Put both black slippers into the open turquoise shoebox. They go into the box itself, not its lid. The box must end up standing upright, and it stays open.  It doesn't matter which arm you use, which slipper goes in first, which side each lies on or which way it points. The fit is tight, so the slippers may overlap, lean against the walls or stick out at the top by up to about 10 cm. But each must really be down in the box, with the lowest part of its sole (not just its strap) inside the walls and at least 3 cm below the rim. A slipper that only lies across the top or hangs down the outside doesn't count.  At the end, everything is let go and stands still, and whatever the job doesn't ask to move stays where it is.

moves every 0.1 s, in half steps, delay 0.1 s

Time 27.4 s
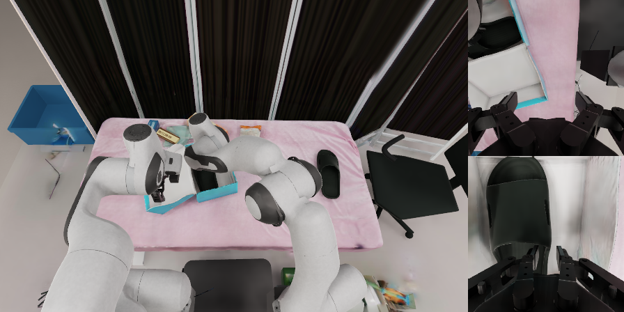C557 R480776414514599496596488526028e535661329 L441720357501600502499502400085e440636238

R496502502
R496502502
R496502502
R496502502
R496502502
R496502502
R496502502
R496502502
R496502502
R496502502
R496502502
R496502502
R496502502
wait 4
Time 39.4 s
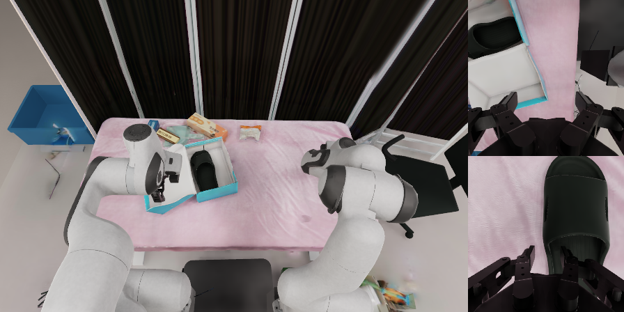C557 R611784410503598518599499487039e580646320 L441720357501600502499502400085e440636238

R502518523
R502518523
R500518522
R501518520
R501514513
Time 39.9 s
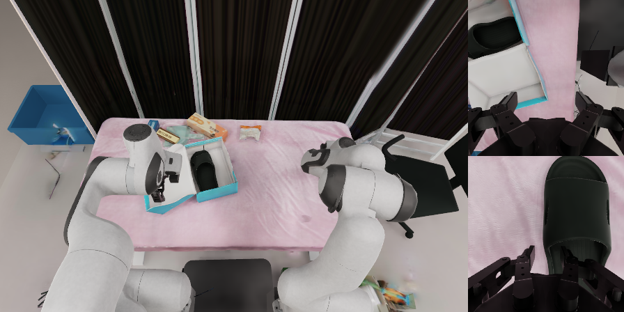C557 R611785412503598518599500487039e581647321 L441720357501600502499502400085e440636238

R502508508500500500461
R501502503500500500461
R499500497500500500462
R495504492500500500477
R496506488497500501491
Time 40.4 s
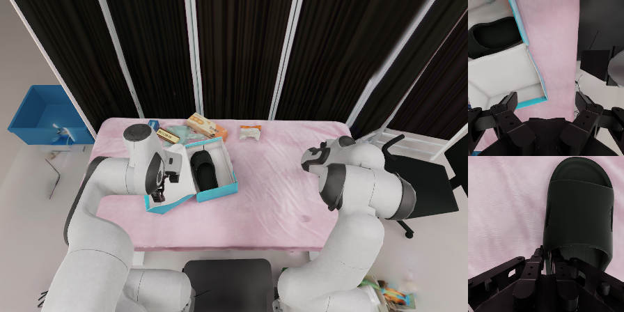C557 R612786415502598519599500488009e582649323 L441720357501600502499502400085e440636238

R498504489497500501491
R498504489497500501491
R498502489
R498502489
R498502489
R499502490
R498500492
R498500492
R498500492
R498500492
R498500492
R498500492
R498500492
R498500492
R498500492
R498500492
R498496492
R498490492
R498474492
R498456492
R498428492
R500402496
R503378499
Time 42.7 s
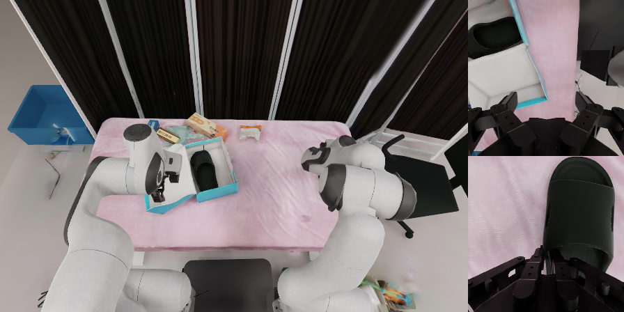C557 R611785413501599517599501488009e582648321 L441720357501600502499502400085e440636238

R504362500
R506370499
R507384497503502495491
R506418494503502495491
R507446493502502494491
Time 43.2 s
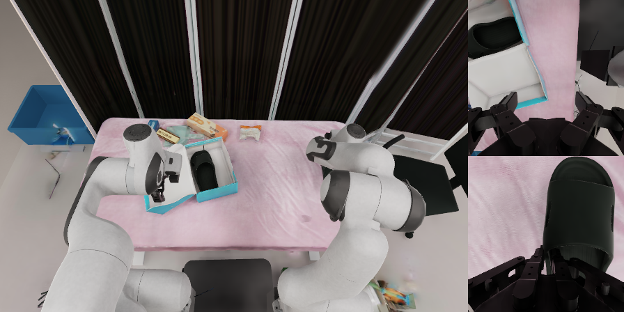C557 R611768414500598518599502488009e579641313 L441720357501600502499502400085e440636238

R506466494502502494491
R508474495502502494491
R508474498502502494491
R511470502502502494491
R509470504502502494491
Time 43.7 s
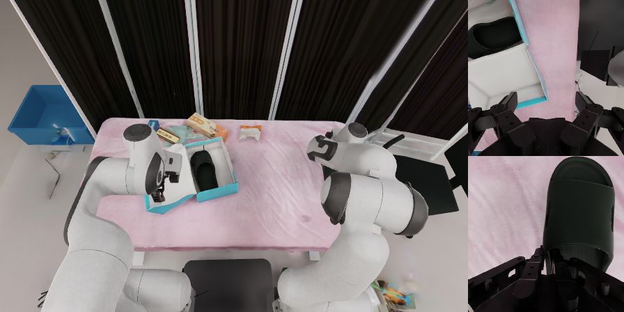C557 R611766413500598518599502488009e578639311 L441720357501600502499502400085e440636238

R505474503
R500484500
R497496498
R497504498
R499508497
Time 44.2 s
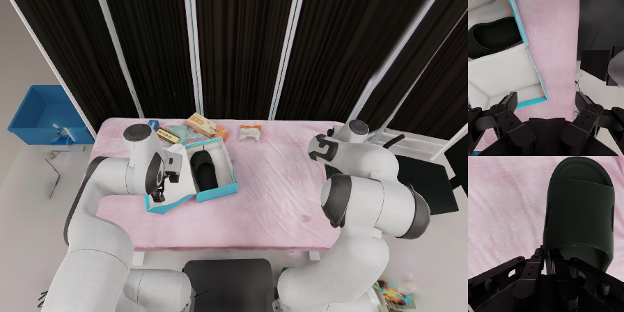C557 R612761414502598519599500487009e578638309 L441720357501600502499502400085e440636238

R501508498
R502506501
R501504503
R502502504
R501502506
R501502506
R501502506
R501502506
R501502506
R501502506
R501502506
R501502506
R501500506
R501500503
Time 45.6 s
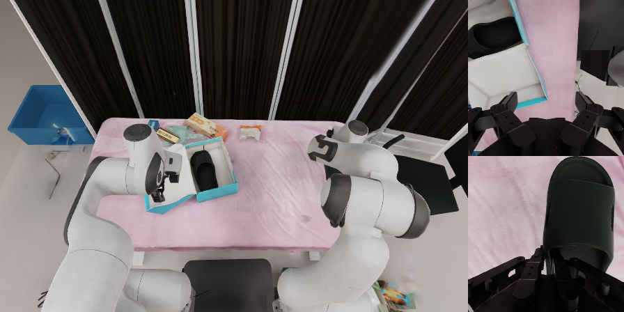C557 R612762413502598518599500487009e578638309 L441720357501600502499502400085e440636238

hold
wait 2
R477490499
R452482500498498503491
R425472499496498507491
R408462495495498508491
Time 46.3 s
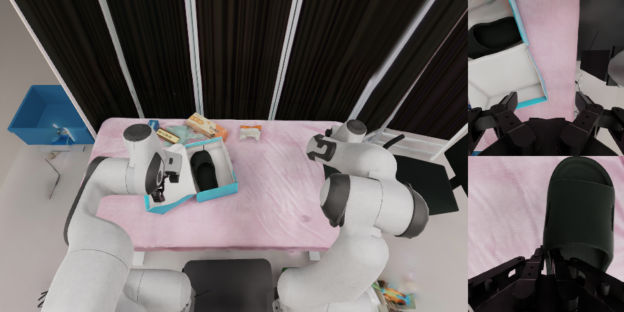C557 R610762414502598518599500488009e577638310 L441720357501600502499502400085e440636238

R400452493496498509491
R425456487497500508491
R427456484497500508491
R424458482496500509491
R412458482496500509491
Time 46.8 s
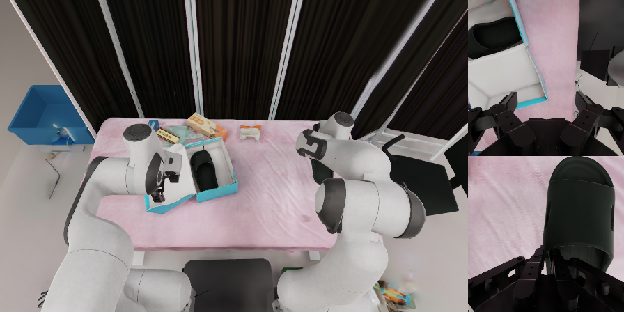C557 R594757416498599515599504490009e573636307 L441720357501600502499502400085e440636238

R424464482496500509491
R418462483496500509491
R414460483497500512491
R407456483497500512491
R420462484497500512491
